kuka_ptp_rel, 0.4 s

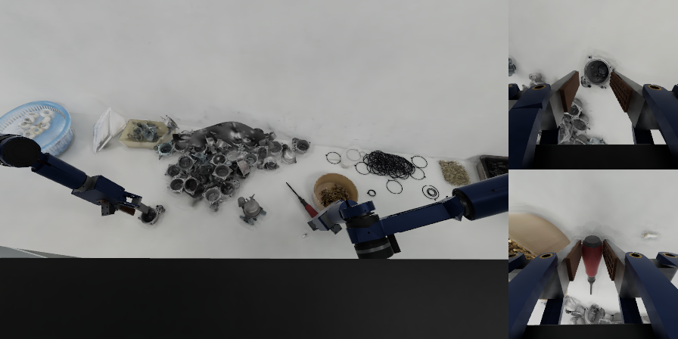R joints -47 66 -108 -158 -73 69, 302 -210 19, 30 -2 -96, -57 80 -20, 28. L joints 43 16 -105 71 -30 -19, 306 359 73, 0 -34 -94, 0 94 -34, 42. Torso joints 179. Base. Head 0 58. Camera 24 3 778, 52 0 -85, 0 -100 0

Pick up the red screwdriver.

R: PTP_REL {A1 0.20, A2 -0.01, A3 -0.52, A4 0.04, A5 -0.27, A6 -0.02}
R: GRIP(0.0)
L: GRIP(44.1)
